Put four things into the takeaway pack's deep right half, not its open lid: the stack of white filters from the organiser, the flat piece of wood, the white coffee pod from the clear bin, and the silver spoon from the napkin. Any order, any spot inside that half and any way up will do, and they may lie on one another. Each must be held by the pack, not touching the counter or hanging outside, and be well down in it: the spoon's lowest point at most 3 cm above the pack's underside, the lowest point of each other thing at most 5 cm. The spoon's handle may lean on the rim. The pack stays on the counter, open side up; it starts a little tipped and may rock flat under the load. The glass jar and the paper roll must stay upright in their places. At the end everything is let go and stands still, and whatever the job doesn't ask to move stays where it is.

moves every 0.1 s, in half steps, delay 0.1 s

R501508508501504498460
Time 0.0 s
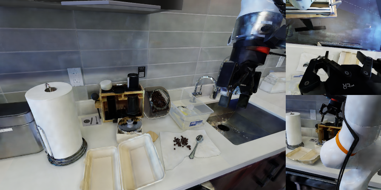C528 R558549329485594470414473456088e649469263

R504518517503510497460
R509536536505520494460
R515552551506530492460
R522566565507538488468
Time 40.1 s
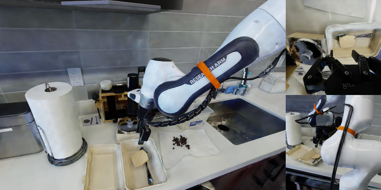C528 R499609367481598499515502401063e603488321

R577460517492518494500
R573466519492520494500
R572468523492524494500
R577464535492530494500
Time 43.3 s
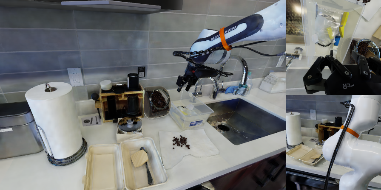C528 R561590444480597515411489456063e619489331

R497546586499530517500
R490552585499528517500
R487544567499522514500
R483544556498516512500
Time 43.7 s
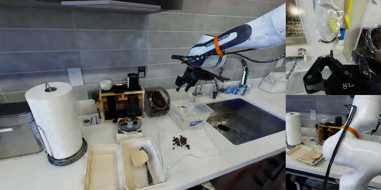C528 R562596456478596519406484469063e618497338

R479540547500514510500
R477536541500512510500
R479532535498510509500
R481528529498508509500
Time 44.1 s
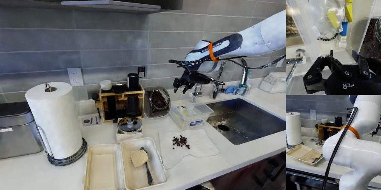C528 R561601463476595521405482476063e617504343

R484520523499506507500
R486518520499504507500
R487516515498504506500
R487516515498504506500
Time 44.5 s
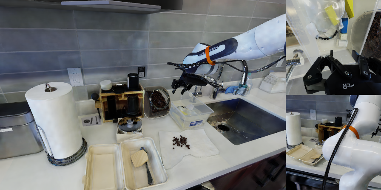C528 R559604465476594522404481478063e616508345

R489516514498504506500
R489516514498504506500
R491512511498504506500
R492508506499504504500
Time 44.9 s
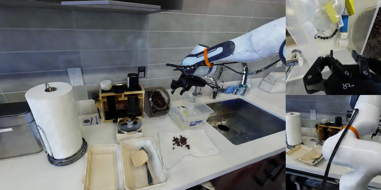C528 R558606467475594523404480479063e615511347

R495506503
R494504501
R496502499
R497502500
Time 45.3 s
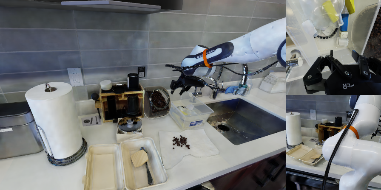C528 R558607468475594524404480480063e615512347

hold
hold
hold
R498504499
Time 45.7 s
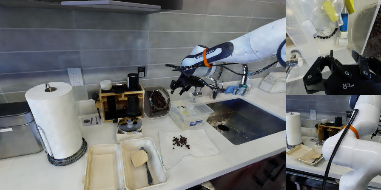C528 R558607468475594524404479481063e615512347

hold
hold
hold
hold
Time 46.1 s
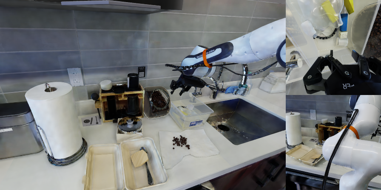C528 R558607468474594523404478482063e615512347

hold
R494506501496498505500
R490514502492500509500
R481528505486502517500
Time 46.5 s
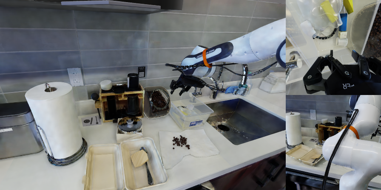C528 R557607468474594523404477482063e615512347

R472542506480504525500
R471554507480504525500
R471562510481504523500
R475562511486502517500
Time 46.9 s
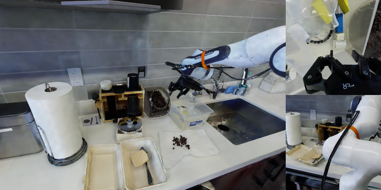C528 R554613469466592518406468487063e615518350

R478558511491500511500
R481546508494498508500
R485536506495498506500
R487528503496498505500
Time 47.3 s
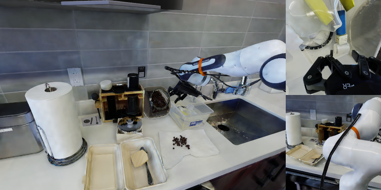C528 R551624470461591515408462490063e615529354

R489524501
R487522500
R487524500
R491516498
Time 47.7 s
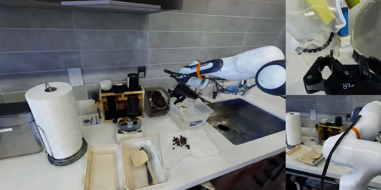C528 R550628471461591514408462490063e614534355

R494508498
R495500496
R495496496
R495494496499496502460
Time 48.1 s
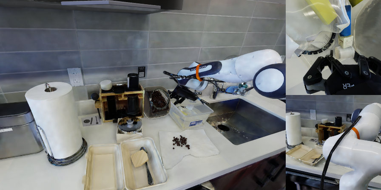C528 R550630471460591514408462490063e614536355

R497496495496496502460
R497496495496496502460
R498498493496498502460
R498504490496498502460
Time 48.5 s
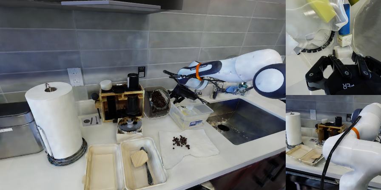C528 R549629472460591515408461490050e614536355

R499508489496498502460
R499508489496498502460
R499508489496498502460
R499508489
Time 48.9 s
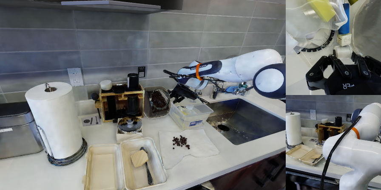C528 R549629472460590515408461490048e614536355

R499508489
R499508489
R499508489
R506494489
R512478489
R522452489
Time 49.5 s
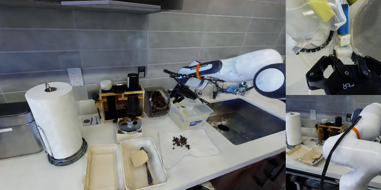C528 R549628472459590514409460490047e614536355

R530424486
R543390479
R552364468
R555346452499496489490
